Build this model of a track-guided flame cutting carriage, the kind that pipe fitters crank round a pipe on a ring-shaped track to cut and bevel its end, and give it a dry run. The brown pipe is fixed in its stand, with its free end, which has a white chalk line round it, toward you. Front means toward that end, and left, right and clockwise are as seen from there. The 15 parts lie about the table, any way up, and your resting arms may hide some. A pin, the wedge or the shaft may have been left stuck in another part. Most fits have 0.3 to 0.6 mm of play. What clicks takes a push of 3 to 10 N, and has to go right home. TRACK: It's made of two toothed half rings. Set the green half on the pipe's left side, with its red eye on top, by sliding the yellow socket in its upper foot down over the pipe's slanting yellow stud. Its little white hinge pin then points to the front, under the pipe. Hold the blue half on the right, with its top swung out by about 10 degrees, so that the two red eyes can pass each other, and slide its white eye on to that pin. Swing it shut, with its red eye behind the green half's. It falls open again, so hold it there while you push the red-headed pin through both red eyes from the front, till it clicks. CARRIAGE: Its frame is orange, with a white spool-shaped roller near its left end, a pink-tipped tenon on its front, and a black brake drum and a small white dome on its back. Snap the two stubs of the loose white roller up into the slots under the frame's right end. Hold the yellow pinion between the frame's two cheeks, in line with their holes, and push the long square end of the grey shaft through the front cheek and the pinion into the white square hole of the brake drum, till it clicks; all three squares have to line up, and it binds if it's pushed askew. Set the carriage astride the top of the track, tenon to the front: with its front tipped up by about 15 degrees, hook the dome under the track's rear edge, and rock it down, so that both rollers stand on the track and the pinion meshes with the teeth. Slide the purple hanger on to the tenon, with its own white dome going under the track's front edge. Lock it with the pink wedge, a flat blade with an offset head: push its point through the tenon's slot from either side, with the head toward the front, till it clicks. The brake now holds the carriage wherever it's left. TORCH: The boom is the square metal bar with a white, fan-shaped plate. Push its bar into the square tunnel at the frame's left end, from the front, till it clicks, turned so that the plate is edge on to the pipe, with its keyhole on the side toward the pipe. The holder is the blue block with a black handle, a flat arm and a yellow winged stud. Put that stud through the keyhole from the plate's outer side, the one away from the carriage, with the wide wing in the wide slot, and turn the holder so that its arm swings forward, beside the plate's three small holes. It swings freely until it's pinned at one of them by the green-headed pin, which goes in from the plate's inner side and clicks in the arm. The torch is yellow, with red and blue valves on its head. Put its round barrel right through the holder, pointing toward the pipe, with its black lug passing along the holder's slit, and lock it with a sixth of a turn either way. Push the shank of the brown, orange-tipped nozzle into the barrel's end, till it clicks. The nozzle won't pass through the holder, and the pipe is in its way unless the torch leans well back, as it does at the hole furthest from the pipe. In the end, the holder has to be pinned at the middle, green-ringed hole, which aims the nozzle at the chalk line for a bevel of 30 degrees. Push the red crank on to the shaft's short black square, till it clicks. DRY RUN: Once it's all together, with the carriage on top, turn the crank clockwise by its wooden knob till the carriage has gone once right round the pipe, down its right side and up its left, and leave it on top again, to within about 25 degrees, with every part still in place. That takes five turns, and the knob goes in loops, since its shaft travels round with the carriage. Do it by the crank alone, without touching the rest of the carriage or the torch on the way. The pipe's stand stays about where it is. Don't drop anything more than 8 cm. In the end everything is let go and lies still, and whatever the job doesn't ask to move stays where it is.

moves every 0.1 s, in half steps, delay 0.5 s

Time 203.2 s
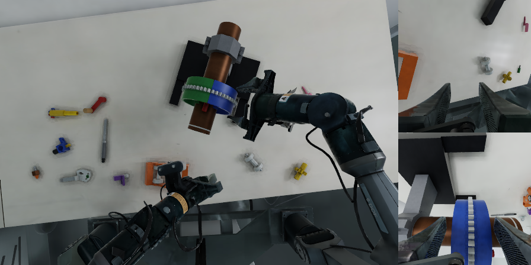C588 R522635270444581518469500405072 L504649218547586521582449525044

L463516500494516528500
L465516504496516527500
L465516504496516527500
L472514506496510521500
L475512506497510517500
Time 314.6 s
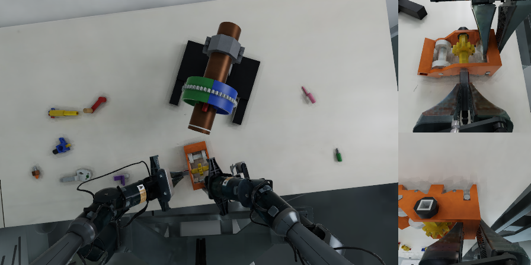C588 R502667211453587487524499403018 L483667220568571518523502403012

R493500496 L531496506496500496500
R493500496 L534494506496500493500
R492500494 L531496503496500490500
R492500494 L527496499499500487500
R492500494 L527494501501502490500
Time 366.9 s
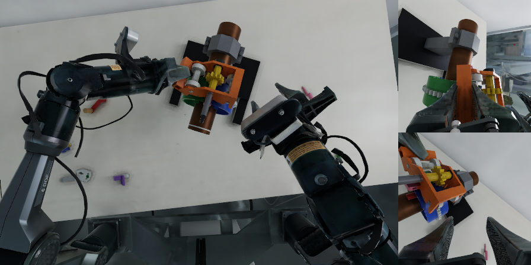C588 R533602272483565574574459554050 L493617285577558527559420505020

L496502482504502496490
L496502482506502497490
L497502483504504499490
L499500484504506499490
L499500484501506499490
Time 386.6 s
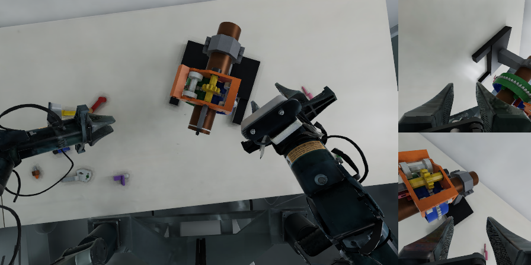C588 R533602272483565574574459554050 L438645258564572527544438565036

L475528452475482497500
L476530445472482497500
L476530436470480496500
L485524448476484496500
L486524441472482494500
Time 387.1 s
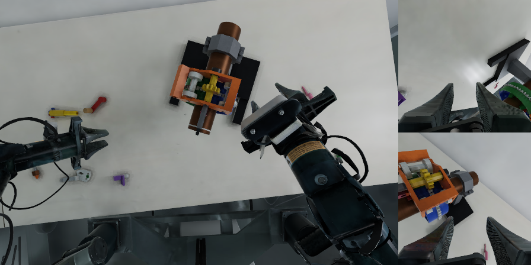C588 R533602272483565574574459554050 L432651249561576522534449579036

L486526432469478494500
L490520445475482494500
L496518445475484494500
L497516446475484494500
L499516445475484494500
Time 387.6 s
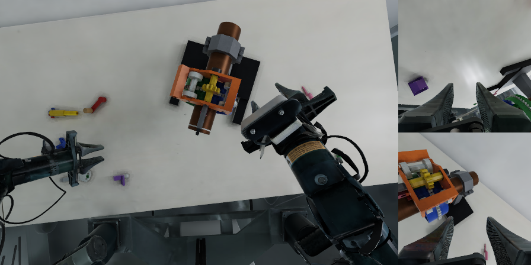C588 R533602272483565574574459554050 L426657237560578516520467592036

L500512460482488496500
L503510466484492496500
L503508469486492497500
L504508467486492497500
L504506470487492496500
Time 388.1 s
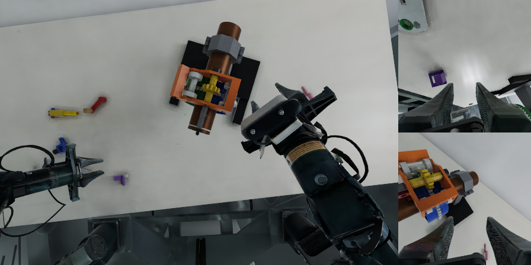C588 R533602272483565574574459554050 L424660226561579510506483598036

L503506475489494497500
L504506476490494496500
L506506477490494496500
L506504477490494496500
L504504482492496497500
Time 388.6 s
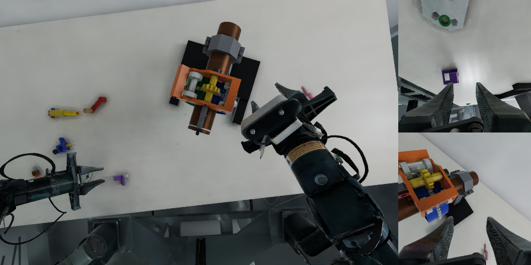C588 R533602272483565574574459554050 L424661220562578506499493600036

L504502487494500497500
L506502492
L506502494
L506502494
L506502494
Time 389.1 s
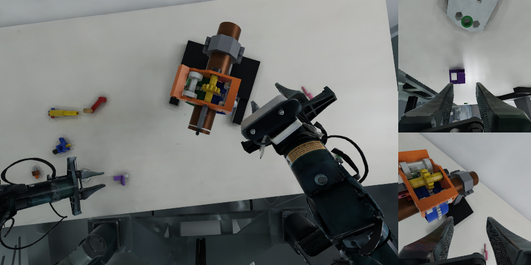C588 R533602272483565574574459554050 L424662217563578505494498600036

L506502494
L504502496
L503500497
hold
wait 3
L504510501
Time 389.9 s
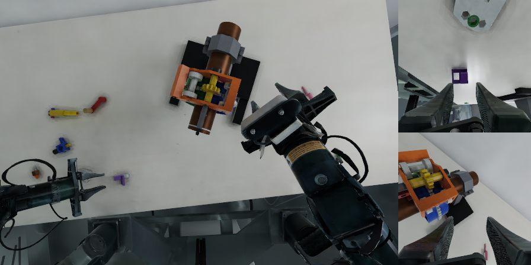C588 R533602272483565574574459554050 L424662216563577504494499600036

L510518504499500499500
L513522504
L514522509
L510516510
L507514510
L507514510
L508516508
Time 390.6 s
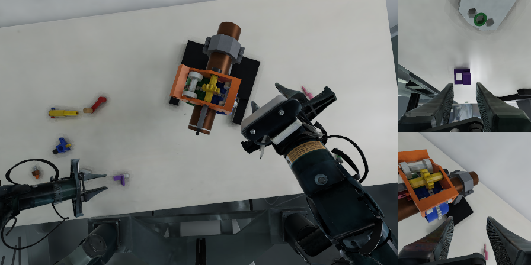C588 R533602272483565574574459554050 L425664215565576502494502600036

L506512508
L503510508
L501508510
L503510508
L503510508
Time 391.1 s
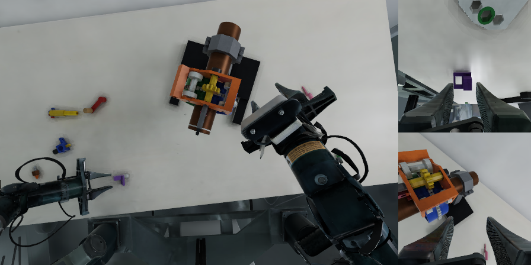C588 R533602272483565574574459554050 L428666215565576501494503600036

L501508507
L500504508
L499504507
L499502507
L499502507503500503465
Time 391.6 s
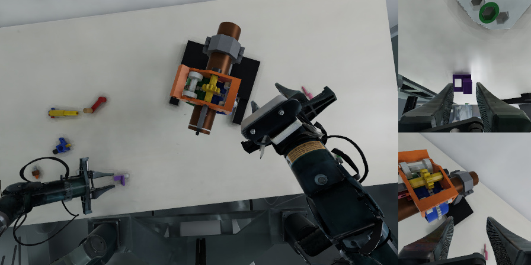C588 R533602272483565574574459554050 L429668215565576502494503600036

L499502507503500503464
L499502504501500501480
hold
hold
hold
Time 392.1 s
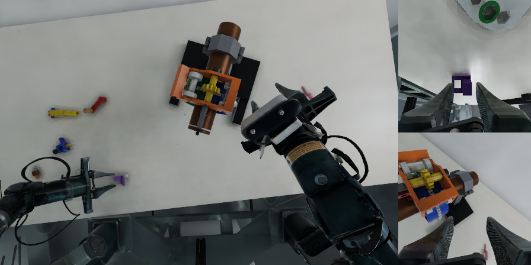C588 R533602272483565574574459554050 L429668215565576502494502600028

hold
hold
hold
hold
hold
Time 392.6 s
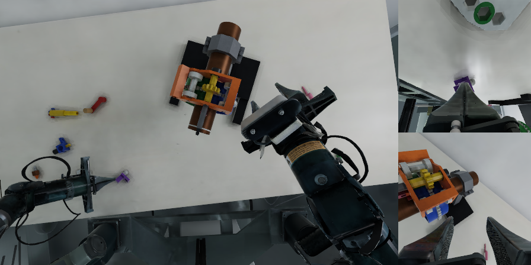C588 R533602272483565574574459554050 L429669216564577503494502600000

L500500500500500500540
L500500500500500500540
L500500500500500500528
L500500500500500500508
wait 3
L492490500
L484482499
L479474499
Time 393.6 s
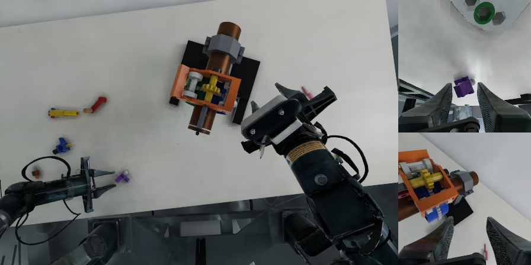C588 R533602272483565574574459554050 L429669216564577503494502600039

L473468499
L473466499
L473466496
L480480497
L489494497
L493498499
L494498497
L493498499
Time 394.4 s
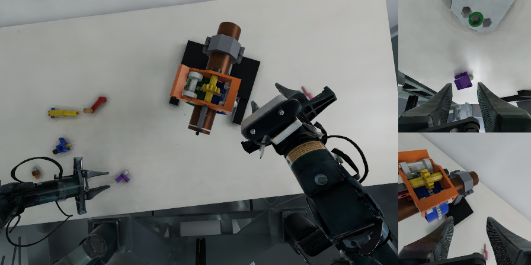C588 R533602272483565574574459554050 L426665216565576503495501600039

L493498499
L494498497
L494498497
L496498499
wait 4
L500494494508514506500
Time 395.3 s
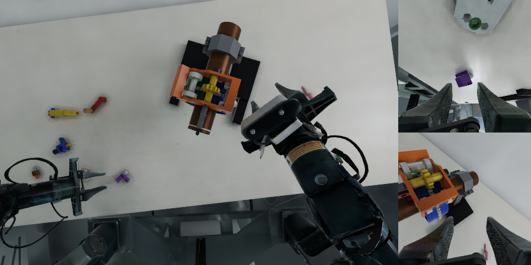C588 R533602272483565574574459554050 L424663216564576503495501600039

L500490489517528511500
L501488484523540514500
L506488483523546514500
L509490483523548514500
L509492483523548514500
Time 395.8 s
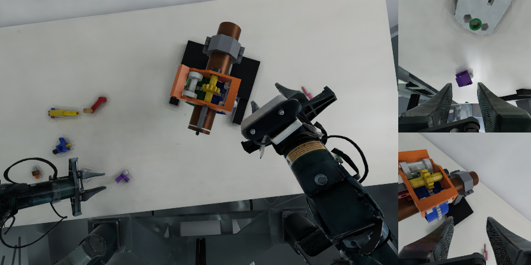C588 R533602272483565574574459554050 L424663215564577502495501600039

L510494484521548513500
L511496483521548513500
L510498484521548513500
L509498486521548513500
L507500490523548514500
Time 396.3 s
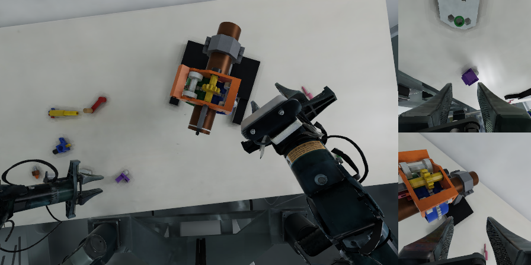C588 R533602272483565574574459554050 L423661213557582499517489598039

L506500492523548514500
L506502494523548514500
L504502496523548514500
L504504499524548516500
L503504500524548516500
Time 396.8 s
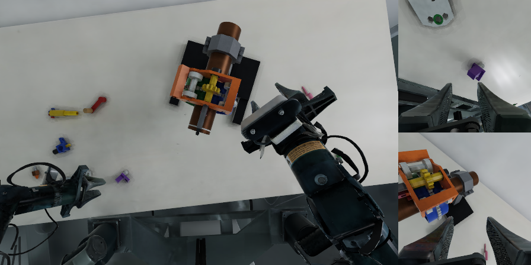C588 R533602272483565574574459554050 L423659211548588494551478583039

L504504501523548514500
L504502501523550514500
L506502503523550514500
L506504503523550514500
L506504503523548514500
